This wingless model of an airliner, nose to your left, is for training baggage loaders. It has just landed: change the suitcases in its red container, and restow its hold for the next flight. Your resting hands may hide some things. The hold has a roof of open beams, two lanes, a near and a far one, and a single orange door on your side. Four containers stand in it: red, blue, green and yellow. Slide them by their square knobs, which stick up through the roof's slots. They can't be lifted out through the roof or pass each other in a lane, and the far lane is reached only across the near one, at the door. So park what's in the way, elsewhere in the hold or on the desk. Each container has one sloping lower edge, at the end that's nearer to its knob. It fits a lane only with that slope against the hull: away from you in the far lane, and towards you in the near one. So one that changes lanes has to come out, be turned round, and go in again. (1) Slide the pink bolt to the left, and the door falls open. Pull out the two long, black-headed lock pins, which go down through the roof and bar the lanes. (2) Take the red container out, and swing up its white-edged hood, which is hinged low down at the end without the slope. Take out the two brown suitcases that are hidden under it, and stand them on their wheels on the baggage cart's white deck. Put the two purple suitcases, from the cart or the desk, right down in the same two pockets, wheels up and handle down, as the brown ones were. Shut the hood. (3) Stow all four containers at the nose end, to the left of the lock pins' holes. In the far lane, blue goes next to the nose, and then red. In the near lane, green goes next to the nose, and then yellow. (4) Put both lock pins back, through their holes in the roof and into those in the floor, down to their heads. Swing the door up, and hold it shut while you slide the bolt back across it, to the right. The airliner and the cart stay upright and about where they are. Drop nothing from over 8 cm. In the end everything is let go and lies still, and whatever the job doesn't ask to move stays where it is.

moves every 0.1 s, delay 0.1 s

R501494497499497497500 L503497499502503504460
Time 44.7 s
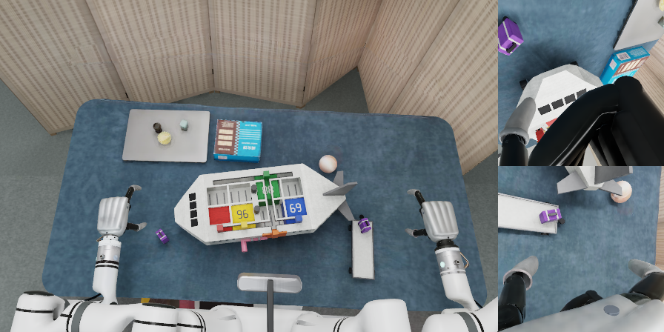C567 R619779333463584541501457590098e633703254 L424785339558569543487456589095e396717262

R503488495499494494500 L506495498504505507460
R509486485498488487500 L522493494508510513472
R514488475496483482500 L536493490511515519488
R517493471495482480500 L552494486513518521500
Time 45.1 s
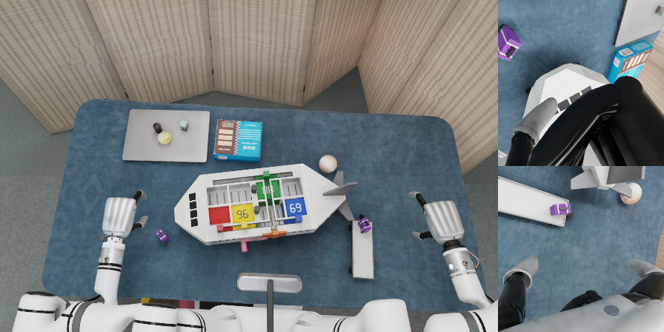C567 R620776330467588536489459591098e632697254 L427783338553573544500449586048e396718262

R517497471496482480500 L558496485513518522500
R511500480497486485500 L565498484513519521500
R506501489498491490500 L565500483513519521500
R501501496499496496500 L565503482512519520500
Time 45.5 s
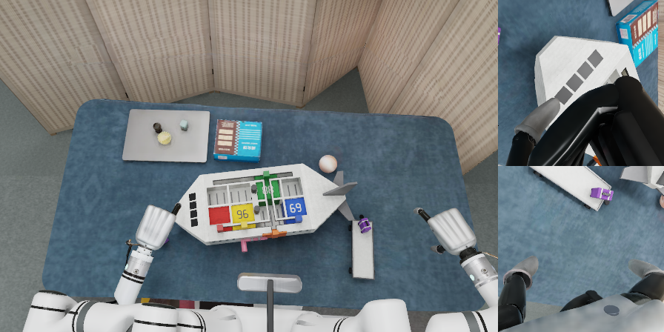C567 R627774319485596523457473586098e630689254 L453781330536580549545439566043e399726264

L565505482512518520500
L565508482512518521500
L565510482512519521500
L562515482512519522500
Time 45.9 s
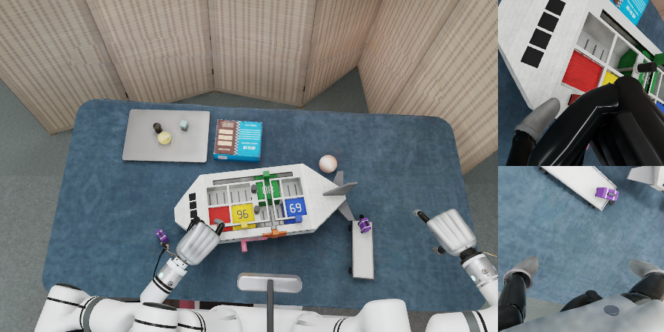C567 R627774318487597522455475585098e630688254 L479784322523578558577449538043e403734269

L561519482512519523500
L550526485511519521500
L540531488511518520500
L520529494508511514500
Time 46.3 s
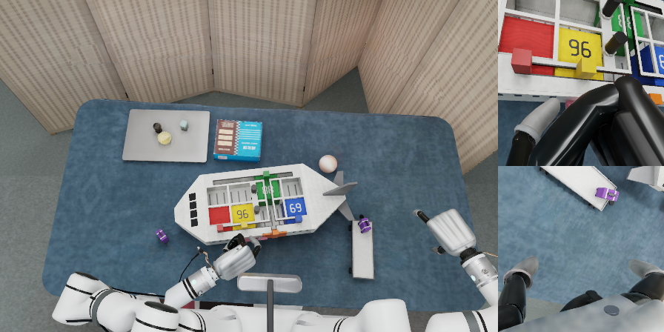C567 R627774318487597522455475585098e630688254 L499791315517573566595470510043e408740275

L506522496503505506500
L500512499501502502500
L501503499
hold
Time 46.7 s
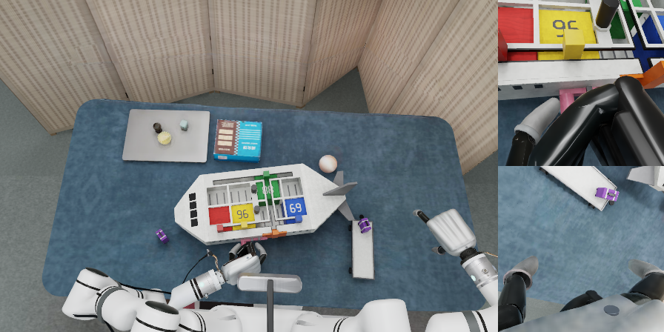C567 R627774318487597522455475585098e630688254 L503801314514570570598483497043e412743278

hold
hold
L499503500
L497505500
L496505500
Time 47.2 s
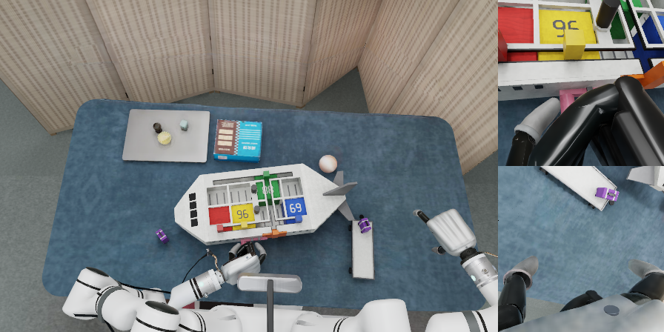C567 R627774318487597522455475585098e630688254 L503801314514570570598483497043e412743278

L496505501
L496506501
L498504500
L499504500
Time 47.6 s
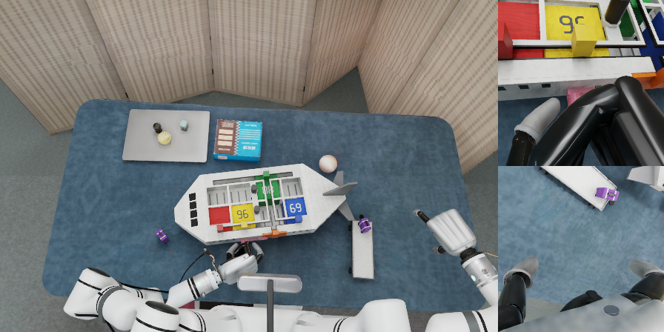C567 R627774318487597522455475585098e630688254 L501803314514570570598483497043e413744278

L499505500
L499507499
L499507499
L498507499
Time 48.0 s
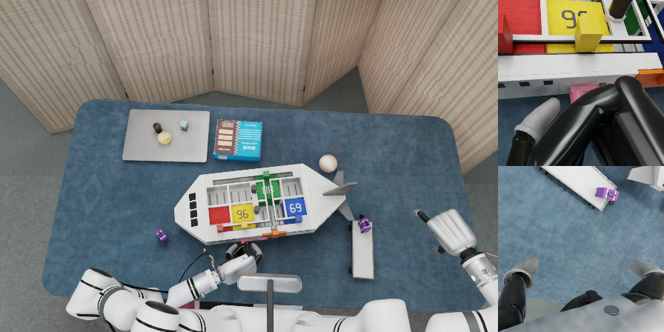C567 R627774318487597522455475585098e630688254 L500805314514569571598483497043e413745278

L499504499
L498501499
L496500499
L493500498
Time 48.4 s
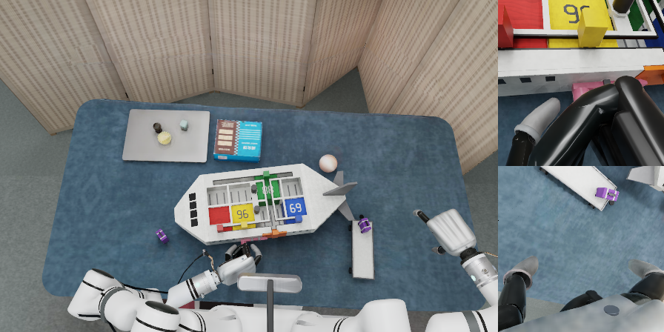C567 R627774318487597522455475585098e630688254 L500807314515569570598482497043e414746277

L491500498
L491500499
L492501499
L492501499
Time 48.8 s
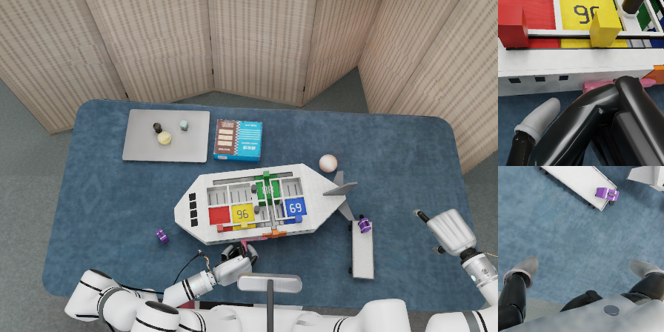C567 R627774318487597522455475585098e630688254 L497807314515569570598482497043e413745277

L491501499
L491501499
L491501499
L492501499
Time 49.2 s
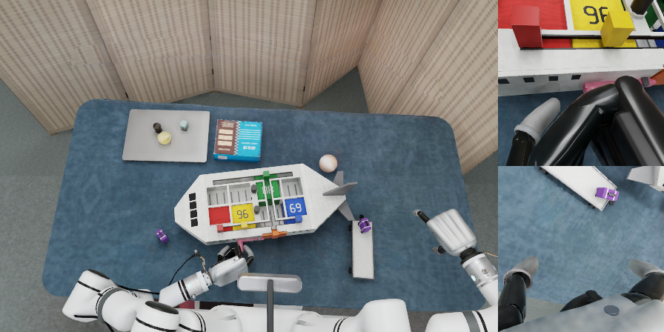C567 R627774318487597522455475585098e630688254 L494807313515569570598482497043e412744277

L495501499
L497501500
L498501500
hold
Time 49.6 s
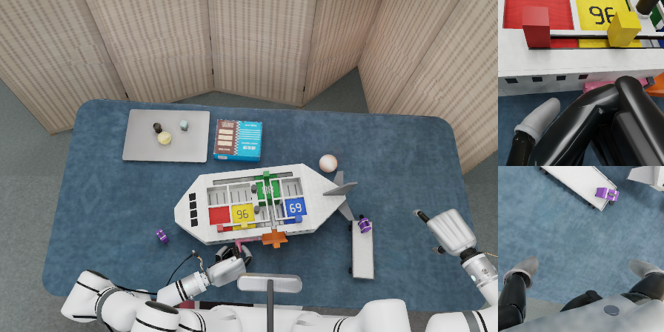C567 R627774318487597522455475585098e630688254 L493807313515569570598482497043e412744276

hold
hold
hold
hold
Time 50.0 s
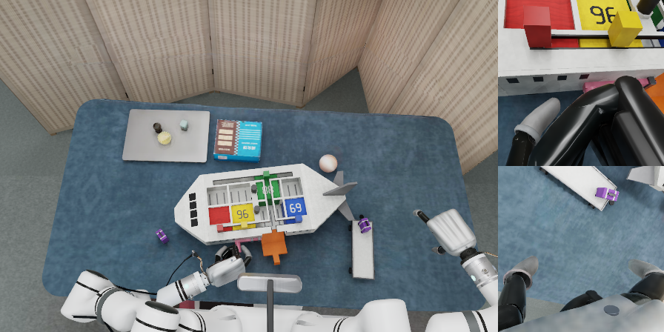C567 R627774318487597522455475585098e630688254 L492807313515569570598482497043e412743276

hold
hold
hold
L503487501
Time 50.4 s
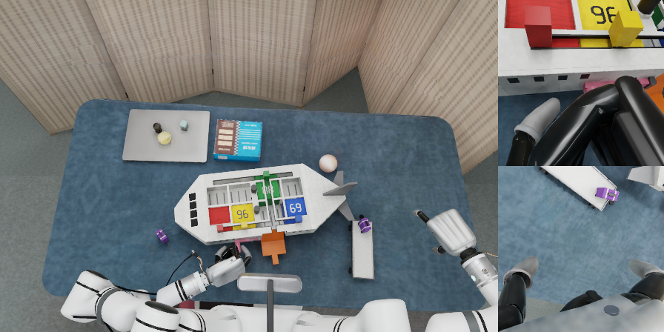C567 R627774318487597522455475585098e630688254 L492807313515569570598482497042e411742277

L507474501
L512462510486501499500
L514459518473503498500
L514463528470504498500
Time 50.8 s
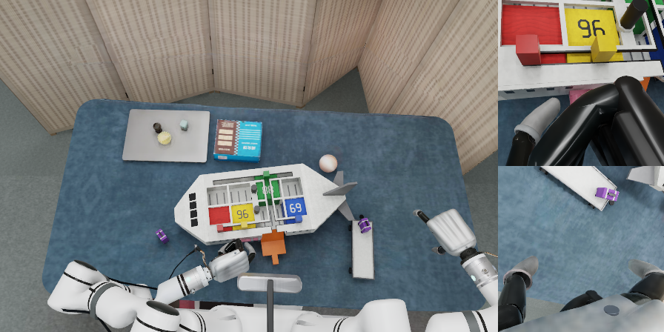C567 R627774318487597522455475585098e630688254 L496796315516580558598481499042e408731283

L515473531469504499500
L517478534470504499500
L518482535471505498500
L516488535472505499500
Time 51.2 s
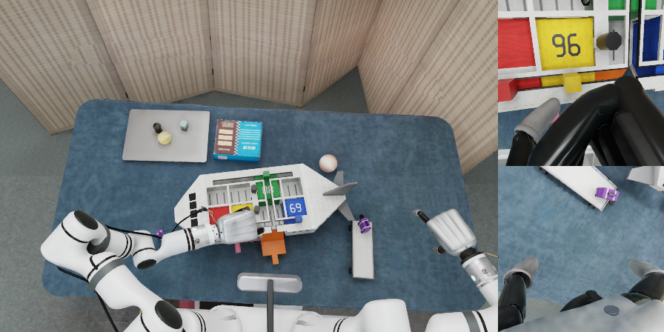C567 R627774318487597522455475585098e630688254 L502786327520597509598479506042e416704302

L515492531474506499500
L511495520485505499500
L511503514485505499500
L511509513474504498500
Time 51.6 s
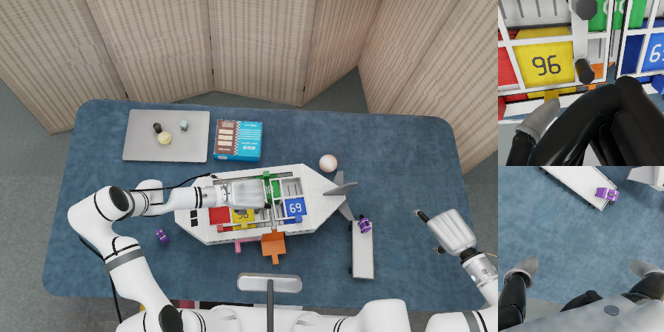C567 R627774318487597522455475585098e630688254 L507783338521594473598481510042e432697312

L509513512484505499500
L506517499493505499500
L503512495496503500500
L501504497
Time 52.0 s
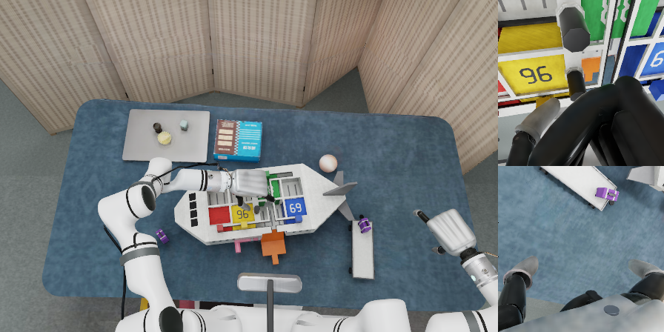C567 R627774318487597522455475585098e630688254 L510788342521586453598482511042e442706316

L502500498
L502500498
L501500498
L501500498
L501500498
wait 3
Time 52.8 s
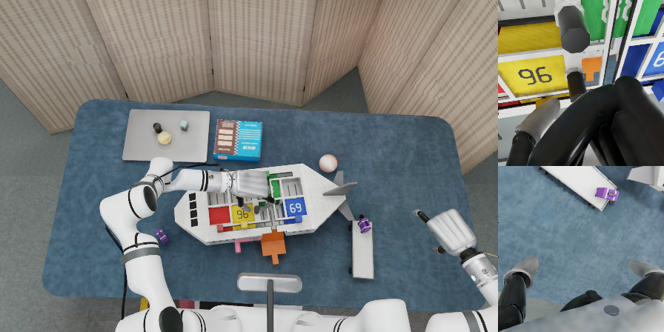C567 R627774318487597522455475585098e630688254 L510789342520586452598482510042e442708316

hold
L500506500
L500512501
L499515501
L499515500
L499509500500500500460
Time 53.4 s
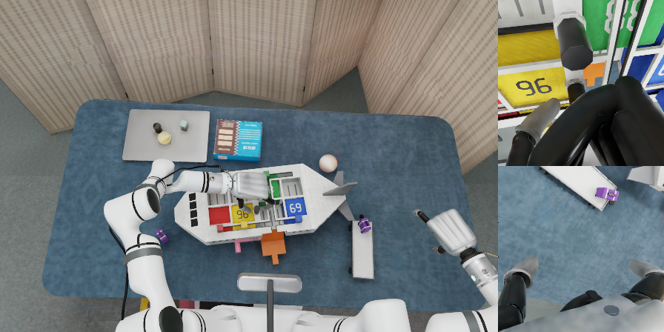C567 R627774318487597522455475585098e630688254 L510793342520586452598482509042e443711316

L499503500499500500460
L500500501500500499487
L500500500500500500487
L500500500500500500487
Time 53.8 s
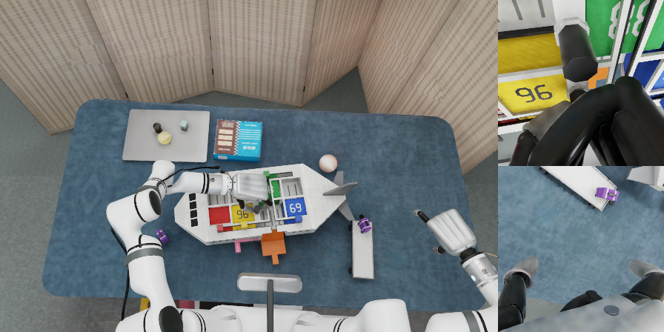C567 R627774318487597522455475585098e630688254 L510795342520585452598482509018e444714316

L500491501
L499482501
L500464501
L501451502
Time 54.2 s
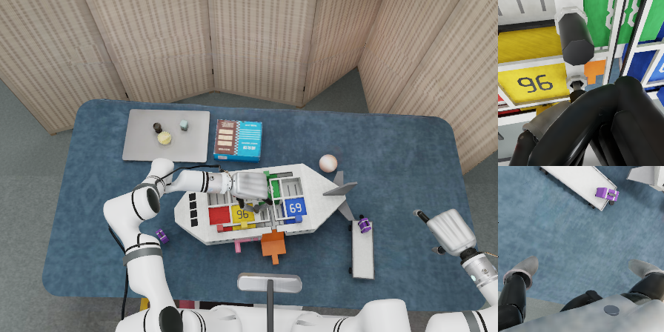C567 R627774318487597522455475585098e630688254 L510790341519585452598483509018e443708316

L504440504501498500490
L505437505502496500490
L525450515504490501490
L543467523506484504490
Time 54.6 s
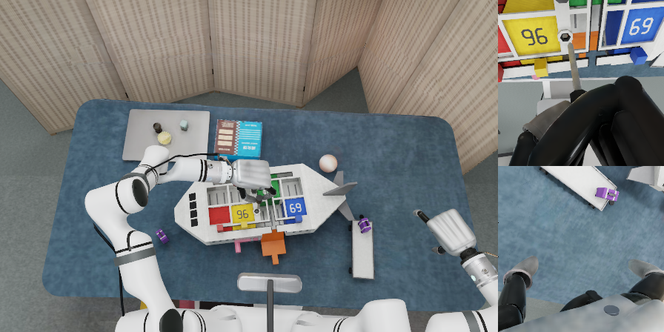C567 R627774318487597522455475585098e630688254 L511770342521585452598483511018e441689314

L554484524505482504490
L556494525504482504490
L554511522503482504490
L551518517502484502490
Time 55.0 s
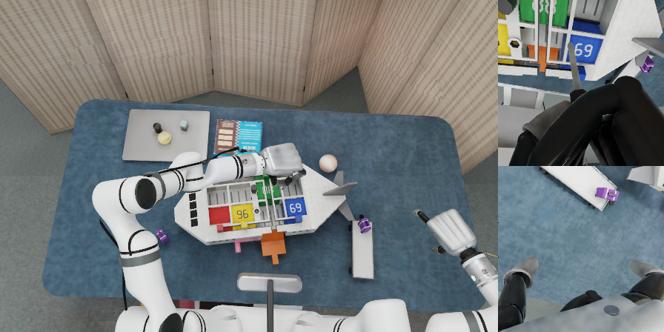C567 R627774318487597522455475585098e630688254 L531762352525591467593486533018e448679311

L532517505496488500490
L517531501497492500490
L508551504500494501490
L504554498498497501490
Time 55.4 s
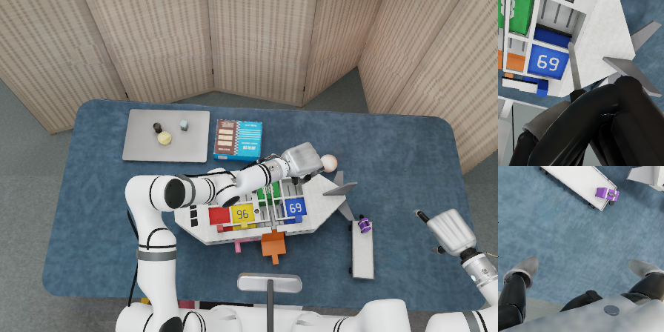C567 R627774318487597522455475585098e630688254 L546769357528593475587486548018e461684315

L502542498
L499529501
L499523499
L500515501
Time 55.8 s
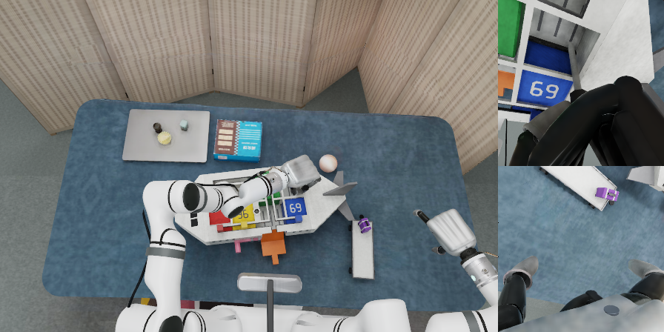C567 R627774318487597522455475585098e630688254 L546788356528592474586488550017e466698318

L499513500
L499507501501499500527
L499502501501499500527
L500500500500500499517
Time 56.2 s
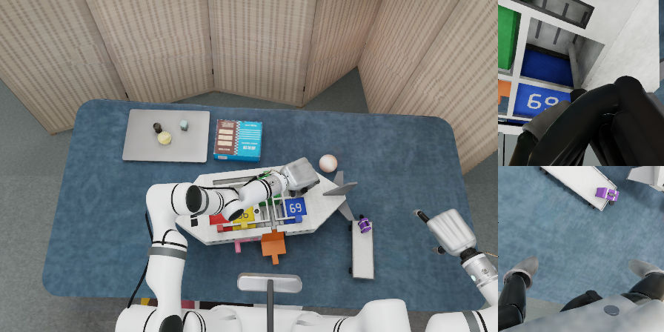C567 R627774318487597522455475585098e630688254 L546793356528593475586488550026e466703318

L500500500500500500505
hold
hold
hold
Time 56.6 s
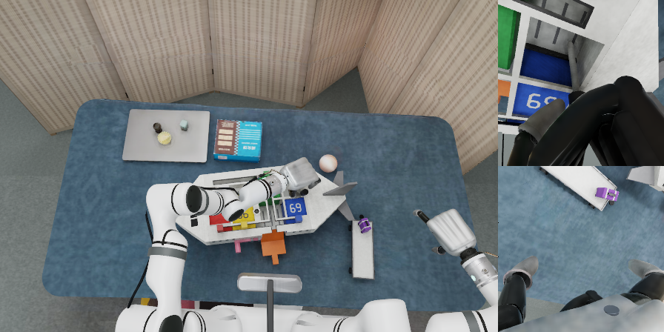C567 R627774318487597522455475585098e630688254 L546793356528593475585488551033e466702318

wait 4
L502481498
L504461496500501500500
L480462501503509499500
L453475504505516499500
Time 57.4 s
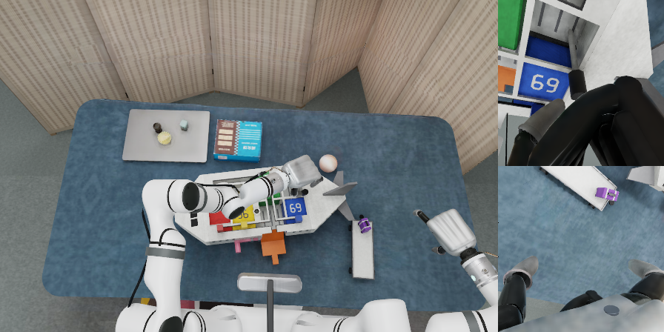C567 R627774318487597522455475585098e630688254 L546783354528592474587487547034e464696317

L456494506505510502500
L456500504506511501500
L444503502505515499500
L431515507507516502500
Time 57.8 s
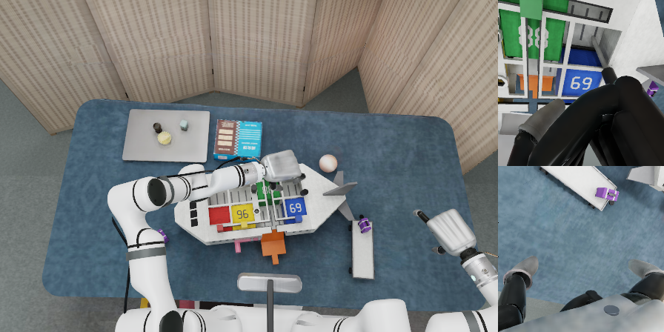C567 R627774318487597522455475585098e630688254 L532779356527593473593483533034e449694317

L439519502506517501500
L465527497503512500500
L487532496501506500500
L500527495500503500500
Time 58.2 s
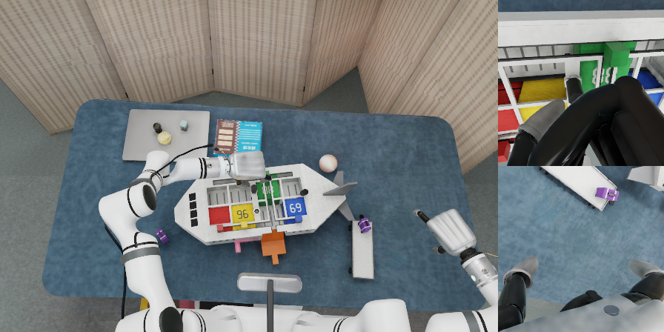C567 R627774318487597522455475585098e630688254 L508786360520595477598482513034e442705316

L499522497
L500511498
L500504498
hold
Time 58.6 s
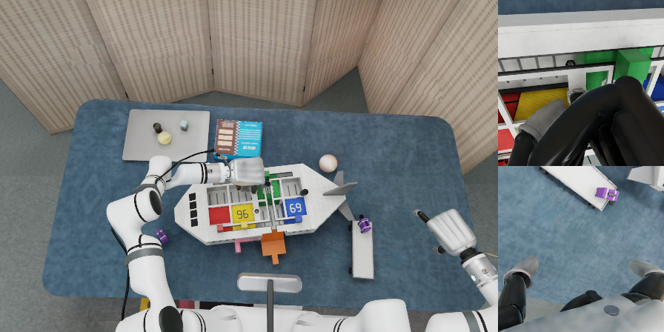C567 R627774318487597522455475585098e630688254 L508794359519595477598483510034e444714316

hold
L500501499499500499464
L501501499499500499464
L500501499500500500487
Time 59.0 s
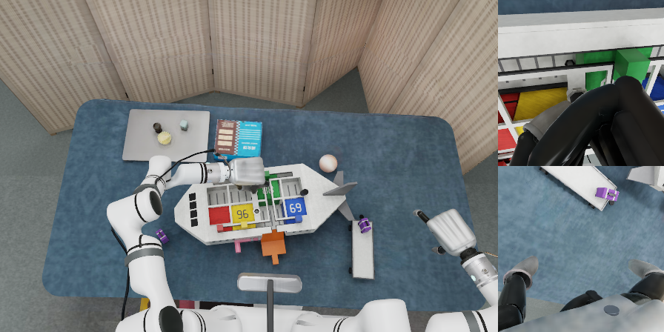C567 R627774318487597522455475585098e630688254 L508794359520595477598482511017e444714316

L500501499500500500487
L500501500500500500487
L500491500
L500482500
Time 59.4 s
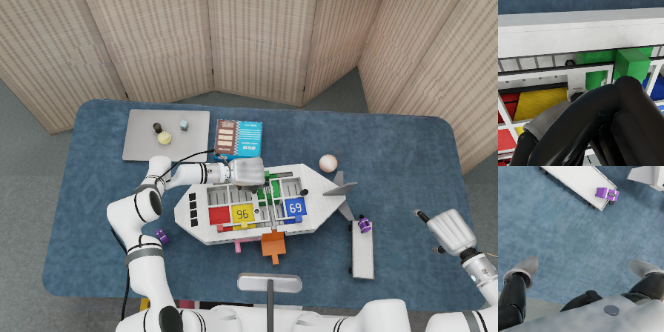C567 R627774318487597522455475585098e630688254 L508794359520595477598482511017e443713316

L501463500
L501450501
L502439503
L502435504501499500490
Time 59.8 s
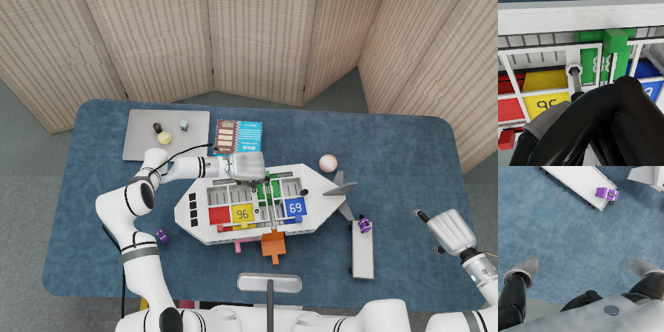C567 R627774318487597522455475585098e630688254 L508780358519595475598483511017e443699316

L524452512499491502490
L545473519497483505490
L558489519496482505490
L560496521497483504490
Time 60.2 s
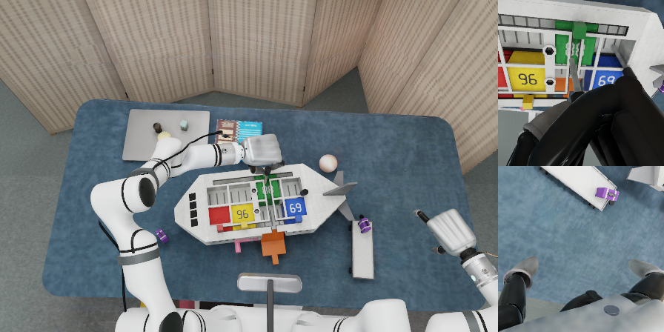C567 R627774318487597522455475585098e630688254 L520764363519595476596488527017e449683313

L558510519496483504490
L558517517495482504490
L536536508495487503490
L517552499496493500490
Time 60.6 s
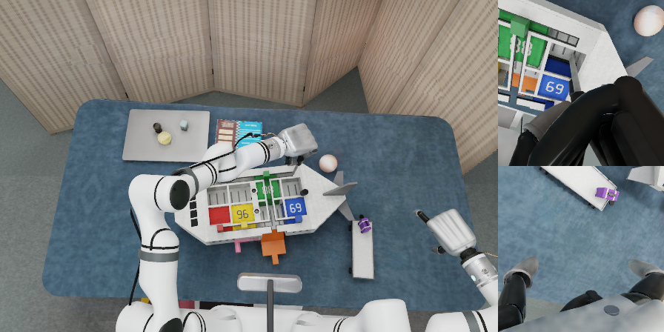C567 R627774318487597522455475585098e630688254 L542769370518596477587495549017e464685314

L502552499496496500490
L501539499
L501525501
L500519500
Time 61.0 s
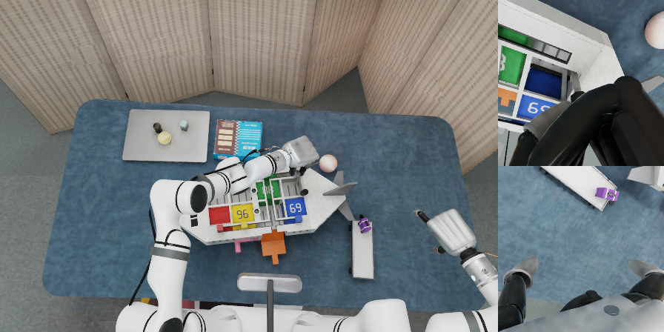C567 R627774318487597522455475585098e630688254 L545787370518595475585498552017e470697317

L500513502
L500511501
L500506501501500499527
L500501501501500499527
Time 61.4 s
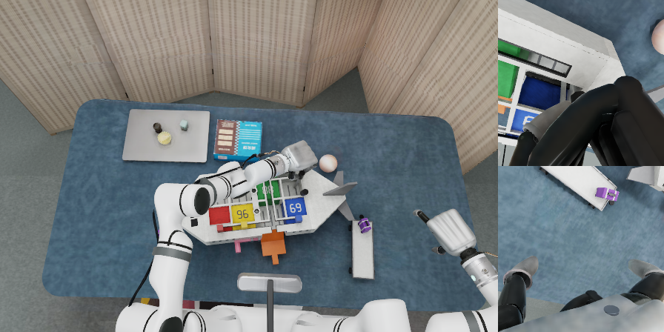C567 R627774318487597522455475585098e630688254 L545793370518595475585498553018e471703317

L500500500500500500517
L500500501500500500505
hold
hold
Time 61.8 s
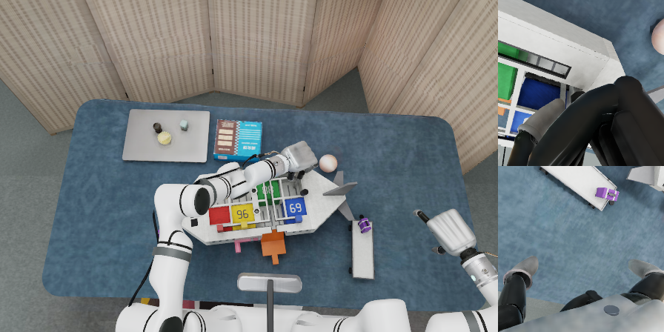C567 R627774318487597522455475585098e630688254 L545793370519595475585497552034e471703317

hold
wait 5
R496500501499495499460 L501487501
R491501502498491498460 L502475503
R472503505497484497469 L482472496
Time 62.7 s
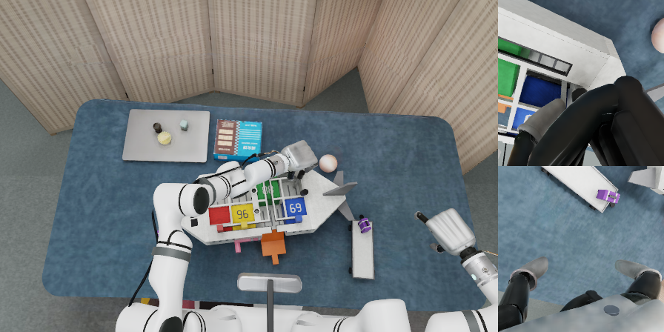C567 R626774318487597520451476584066e630688256 L545790370519595474585497553034e469701317

R456505506495479497484 L459479485
R444506508495478497495 L442488480
R441508508495478497500 L439491480
R439508508495479497500 L439495478
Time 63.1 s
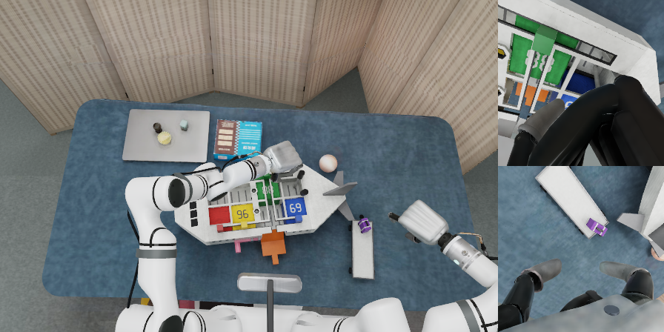C567 R611776321487598511431482570042e628686263 L532783365518595475586497551034e460690316

R441508509495480497500 L439497478
R440509509495479497500 L439498476
R439510510496479497500 L438499476
R438510509496479497500 L439499476
